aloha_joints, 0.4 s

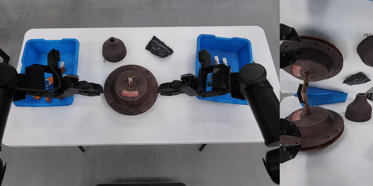R joints -36 -27 28 -59 -103 69 -19, 475 -89 81, 14 70 -70, -14 -69 -71, 15. L joints -34 32 -19 -62 98 76 19, 474 166 88, 16 -65 -74, 13 -73 67, 16. Camera 147 5 864, 38 -1 -93, -1 -100 0
[-0.596, 0.563, -0.328, -1.078, 1.711, 1.333, 0.331, 0.15, -0.633, -0.467, 0.496, -1.033, -1.792, 1.209, -0.323, 0.15]

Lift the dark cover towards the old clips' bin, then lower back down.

[-0.673, 0.548, -0.384, -0.972, 1.648, 1.362, 0.244, 0.14, -0.634, -0.467, 0.497, -1.033, -1.794, 1.208, -0.323, 0.14]
